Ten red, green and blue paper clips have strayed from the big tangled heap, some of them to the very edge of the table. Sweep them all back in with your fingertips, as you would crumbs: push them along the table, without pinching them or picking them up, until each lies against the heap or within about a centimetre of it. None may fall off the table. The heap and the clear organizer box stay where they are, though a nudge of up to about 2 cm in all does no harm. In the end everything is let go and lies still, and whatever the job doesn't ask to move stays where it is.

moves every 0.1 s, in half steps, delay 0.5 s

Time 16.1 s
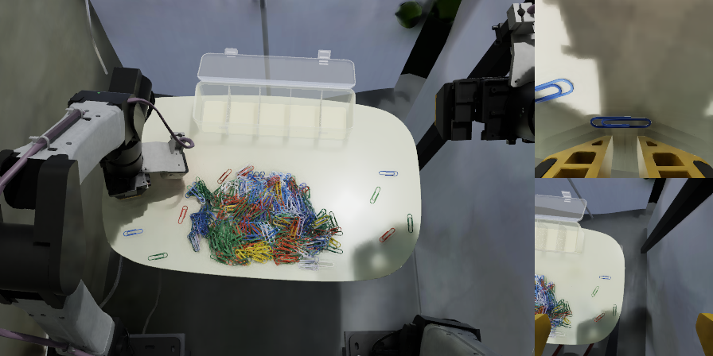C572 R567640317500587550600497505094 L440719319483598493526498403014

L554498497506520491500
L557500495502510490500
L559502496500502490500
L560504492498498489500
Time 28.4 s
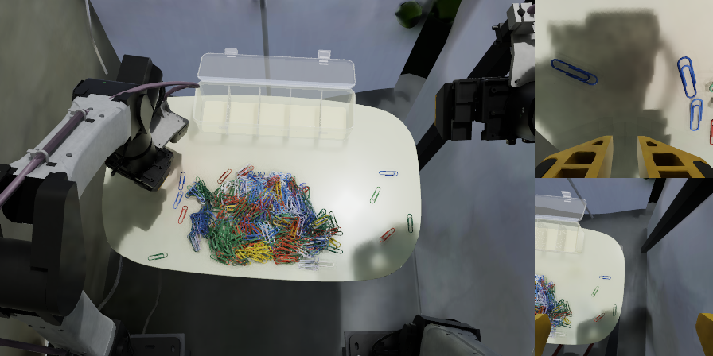C572 R567641317500587550600497505094 L450712319496600497591502459014

L461488534518344511500
L459490533518348513500
L459492531515354514500
L459492531513362515500
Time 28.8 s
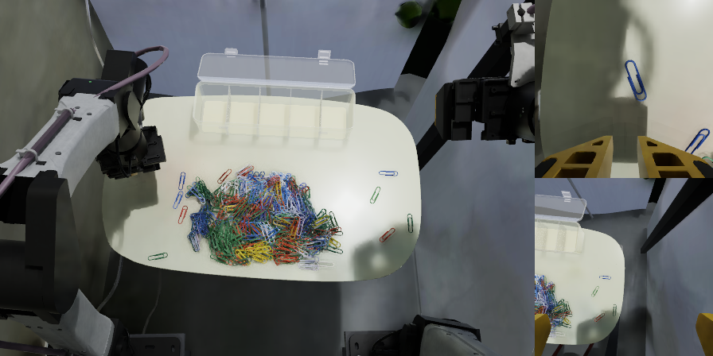C572 R567641317500587550600497505094 L448712323495600503594504533014

L462494528511372515500
L463492526511380515500
L481510520509416513500
L497528514508448508500
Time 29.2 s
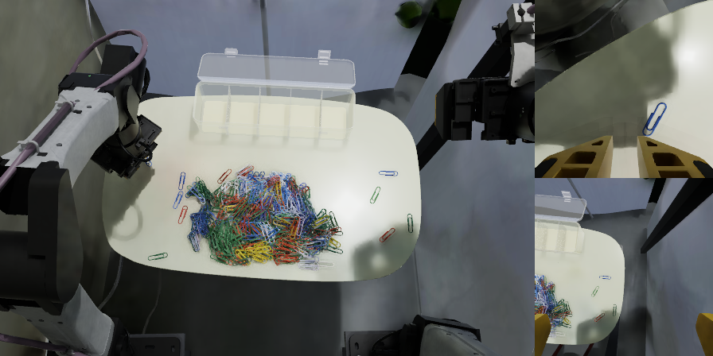C572 R567641317500587550600497505094 L445713327487599502549505587014

L506532508505472505500
L509530498500484502500
L506526485494490501500
L502526482492492500500
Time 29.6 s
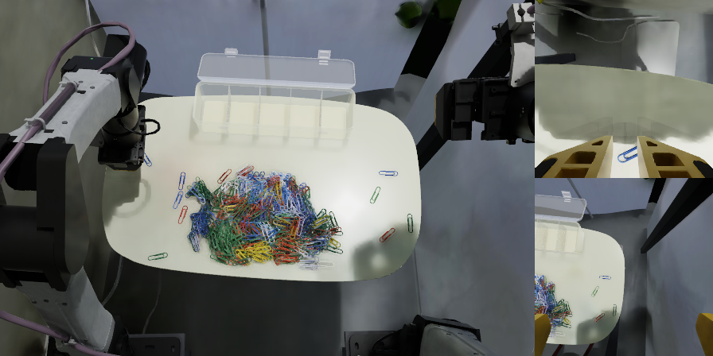C572 R567641317500587550600497505094 L442714330481598494493505600014

L501516488494494499500
L500514490496494499500
L500514490496494499500
L501514488496494499500
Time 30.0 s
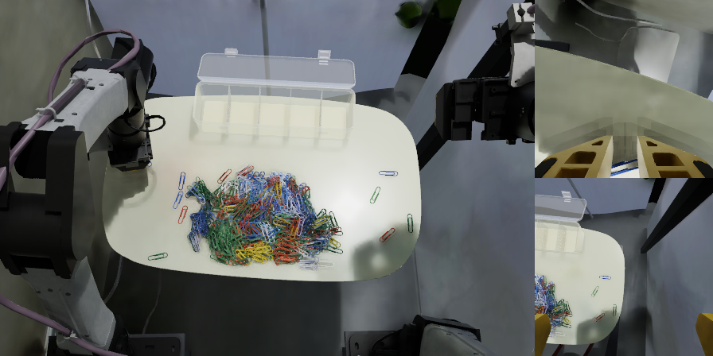C572 R567641317500587550600497505094 L442719331480598492479503598014

L500514490496494499500
L501514488494496499500
L500514490494496499500
L500514490496496499500
L516508500497494495500
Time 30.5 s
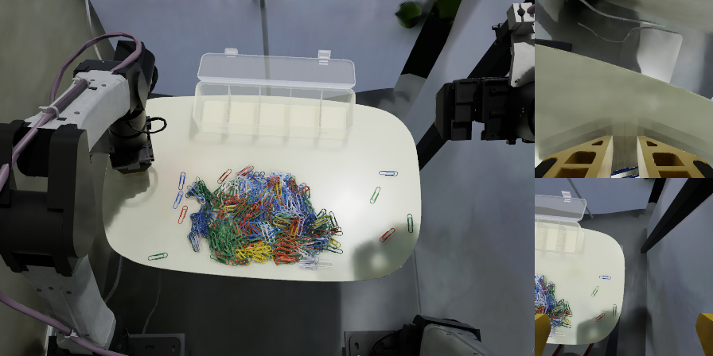C572 R567641317500587550600497505094 L443720331480598491478504597014

L531502510500492492500
L540502512500496492500
L547502518500500492500
L547502520499520496500
L544502523499536498500
L539498516499556498500
L535492507500568498500
